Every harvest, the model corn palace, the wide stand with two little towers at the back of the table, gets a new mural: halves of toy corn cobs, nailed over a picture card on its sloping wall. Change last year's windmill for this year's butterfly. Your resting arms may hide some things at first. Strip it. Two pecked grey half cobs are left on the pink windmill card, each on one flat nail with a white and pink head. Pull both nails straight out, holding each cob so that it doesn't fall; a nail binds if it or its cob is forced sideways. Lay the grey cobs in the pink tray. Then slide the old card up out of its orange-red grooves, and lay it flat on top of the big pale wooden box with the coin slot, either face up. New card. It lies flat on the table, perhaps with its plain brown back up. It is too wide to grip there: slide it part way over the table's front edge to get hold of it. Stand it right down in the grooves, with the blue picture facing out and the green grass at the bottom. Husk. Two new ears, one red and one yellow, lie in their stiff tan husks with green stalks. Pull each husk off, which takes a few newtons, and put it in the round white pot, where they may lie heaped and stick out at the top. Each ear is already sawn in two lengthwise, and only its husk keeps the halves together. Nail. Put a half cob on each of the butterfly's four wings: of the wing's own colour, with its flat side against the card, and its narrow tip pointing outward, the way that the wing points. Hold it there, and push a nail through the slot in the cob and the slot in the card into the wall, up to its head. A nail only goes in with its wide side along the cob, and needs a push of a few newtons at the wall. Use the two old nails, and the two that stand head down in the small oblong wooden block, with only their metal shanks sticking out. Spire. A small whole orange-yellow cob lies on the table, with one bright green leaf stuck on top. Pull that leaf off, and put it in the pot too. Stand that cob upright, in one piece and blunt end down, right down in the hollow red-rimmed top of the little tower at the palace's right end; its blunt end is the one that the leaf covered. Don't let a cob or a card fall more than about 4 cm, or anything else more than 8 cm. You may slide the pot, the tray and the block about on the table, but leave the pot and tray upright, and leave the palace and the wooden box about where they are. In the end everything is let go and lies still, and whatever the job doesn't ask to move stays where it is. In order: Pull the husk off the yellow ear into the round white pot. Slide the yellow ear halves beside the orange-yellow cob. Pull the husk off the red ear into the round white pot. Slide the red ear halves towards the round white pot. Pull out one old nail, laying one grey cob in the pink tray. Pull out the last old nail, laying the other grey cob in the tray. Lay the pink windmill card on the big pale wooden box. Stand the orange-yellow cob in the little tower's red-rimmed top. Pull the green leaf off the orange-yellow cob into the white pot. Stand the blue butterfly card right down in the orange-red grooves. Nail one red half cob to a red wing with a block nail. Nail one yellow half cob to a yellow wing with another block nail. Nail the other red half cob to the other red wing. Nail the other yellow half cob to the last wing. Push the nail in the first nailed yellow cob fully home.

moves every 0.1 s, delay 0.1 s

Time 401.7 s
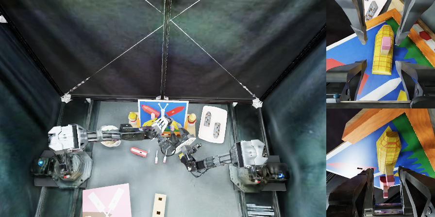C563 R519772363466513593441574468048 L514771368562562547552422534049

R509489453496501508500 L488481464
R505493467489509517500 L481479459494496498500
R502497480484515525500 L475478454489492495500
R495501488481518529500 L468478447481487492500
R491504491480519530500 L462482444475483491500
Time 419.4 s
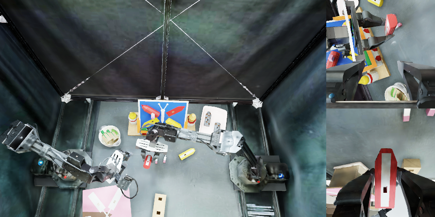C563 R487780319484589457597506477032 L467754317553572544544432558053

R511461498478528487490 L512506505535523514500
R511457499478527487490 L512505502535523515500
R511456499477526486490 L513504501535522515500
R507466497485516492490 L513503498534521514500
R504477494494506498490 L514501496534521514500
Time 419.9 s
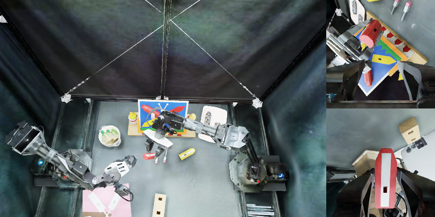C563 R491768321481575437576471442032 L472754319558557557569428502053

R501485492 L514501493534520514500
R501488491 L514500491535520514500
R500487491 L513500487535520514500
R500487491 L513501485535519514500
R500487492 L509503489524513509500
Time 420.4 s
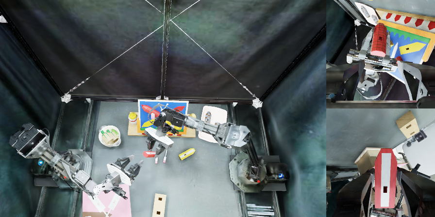C563 R491766322480573435573467440032 L477751315568540562573453450053

R500487491 L505505494513506505500
R500487491 L502506498506502503500
R500487491 L501507499505501503500
R500487491 L501507499504501503500
R500490491 L501507499504501503500
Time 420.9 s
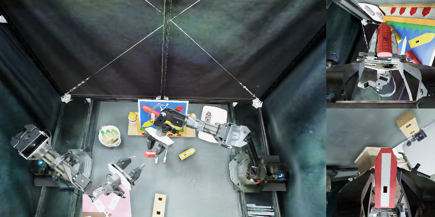C563 R491765322479573435573468440032 L478750314571535562571463440053

R500494494 L501508499504501502500
R500497498 L501507499504501502500
L501507499504501502500
L501507499504501503500
L501507498503501503500
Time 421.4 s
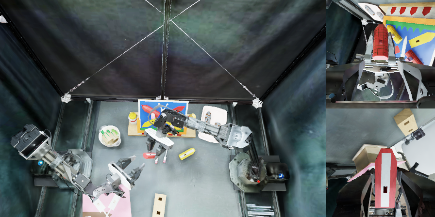C563 R491763320479573435574469441032 L478750314571535562571463439053

L500508499504501503500
L501507499503500502500
L501507499504501502500
L507508503504500502500
L513510508503500501500
L515512511503500502500
L515512511504499502500
L513511509504500502500
L509508505504500502500
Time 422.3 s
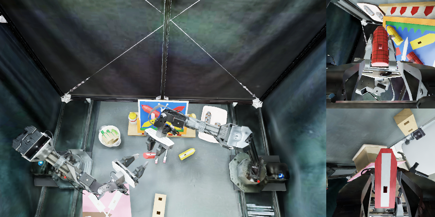C563 R491763320479573435574469441032 L482753317571534562571465439053

L508506503503500501500
L508508504503500502500
L509508504503500502500
L510508505503500502500
L510508505504500501500
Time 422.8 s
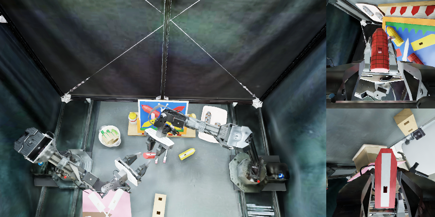C563 R491763320479573435574469441032 L485754319570534562571466438053

L508506503503500501500
L505505502503500501500
L504504500
L503504500
L503504501
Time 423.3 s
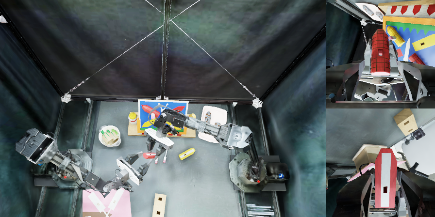C563 R491763320479573435574469441032 L486755320571533563571467438053

L503504501
L503504500
L503504501
L503505500
L503505501
L503505500
L503504501
L503504501
L503504500
L503504501502500502460
L503504501502500502460
L503504501502499502460
L503503501502500501469
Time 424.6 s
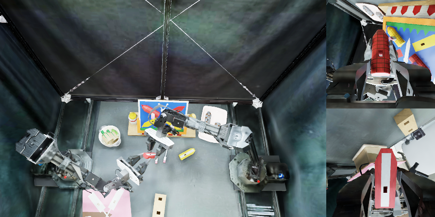C563 R491763320479573435574469441032 L486755320571533562571467438031

L502504501502500501469
L502504501502500501469
L502504501
L503503501
L503503501
L502504501
L502505501
L503503501
L502504501
L502504501
L502504501
L502504501
L502504501
L503504501
L503503501
L502503501
L502504501503500502490
L502503501
R500501500500500500521 L502504501
R500501500500500500521 L502505501
R500501500500500500518 L502504501
L502504501
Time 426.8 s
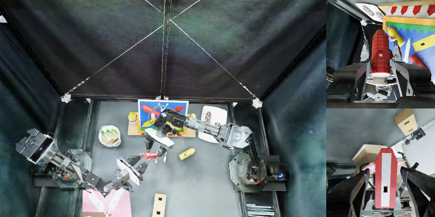C563 R491763320479573435574469441049 L486755320571533562571467438031

L502504501
L502504501
L502504501
L502504501
L502505501
L502504501
L502503501
L502502501
L501501501
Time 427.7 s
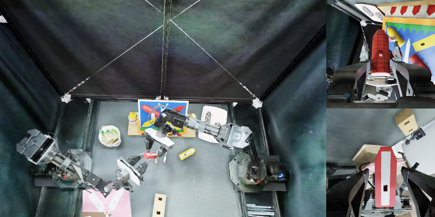C563 R491763320479573435574469441051 L487756320570534563571468437031

hold
hold
hold
hold
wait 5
R503489509499500500487
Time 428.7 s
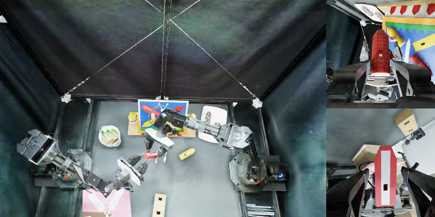C563 R491763320479573435574469441051 L487756320570533563571469437031

R507478519499500500487
R517477521501502498492
R526482518502505495500
R543505501507505490500
R557528487510503484500
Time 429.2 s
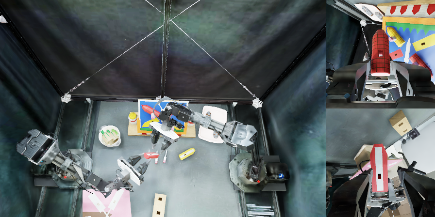C563 R499757326481575437571466438039 L487756320570533563571469437031

R563544483515499481500
R565550481518495481500
R565552487522490481500 L499500490497499497490
R566553492524485480500 L497499481494499494490
R561548503528480481500 L502481487487497484490
